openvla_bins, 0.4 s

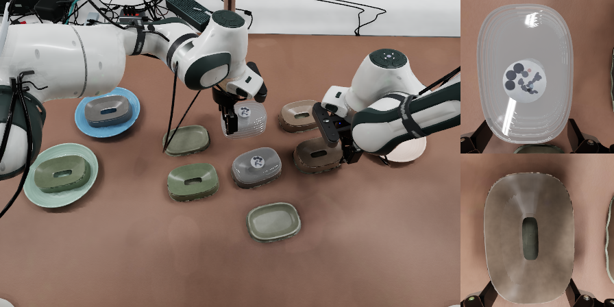R 313 -11 920, -1 51 86, -24 -84 49, 83. L -13 -95 941, -2 52 86, 25 83 -50, 88. Camera 802, 1 -51 -86

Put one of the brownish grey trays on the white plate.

154 107 109 129 128 129 203 126 137 95 128 126 124 255
